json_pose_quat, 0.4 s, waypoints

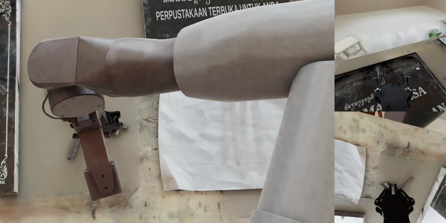R 300 -66 21, -8 -1 -100, -18 98 0, 9. L 475 342 138, 80 -20 -57, -26 -96 -2, 70. Camera 150 -172 757, 24 -3 -97, -6 -100 1
{"right": {"position": [0.300, -0.066, 0.021], "rotation": [0.039, 0.091, -0.995, 0.003], "gripper": 0.009}, "left": {"position": [0.475, 0.342, 0.138], "rotation": [0.051, 0.876, -0.123, 0.463], "gripper": 0.070}}

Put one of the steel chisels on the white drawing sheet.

{"right": {"position": [0.281, -0.075, 0.054], "rotation": [0.015, 0.092, -0.996, -0.001], "gripper": 0.000}}
